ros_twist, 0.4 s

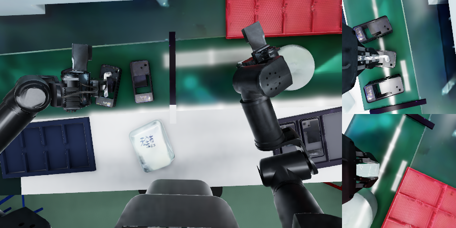R 388 -245 46, 16 8 -98, 43 -90 -1, 41. L 318 282 91, 17 -3 -99, -12 -99 1, 10. Camera 276 -8 861, -9 5 -99, 0 -100 -5

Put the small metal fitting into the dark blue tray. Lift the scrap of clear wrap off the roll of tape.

right_twist: {linear: {x: -0.001, y: -0.001, z: -0.001}, angular: {x: 0.00, y: 0.00, z: 0.00}}
right_gripper: {position: 0.030}
left_twist: {linear: {x: 0.020, y: -0.005, z: -0.011}, angular: {x: 0.01, y: 0.10, z: 0.06}}
left_gripper: {position: 0.047}
